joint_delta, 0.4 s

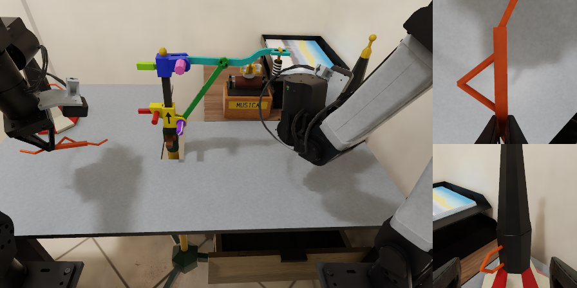R joints 30 96 27 57 73 14, 351 -293 151, 73 -68 -6, -69 -73 -5, 67. L joints 3 76 57 -65 4 62, 231 313 111, 9 -6 -99, -85 -52 -5, 8. Camera -166 -14 465, 75 -2 -66, -1 -100 3

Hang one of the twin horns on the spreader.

R443599537617502421501 L500500500500500500492
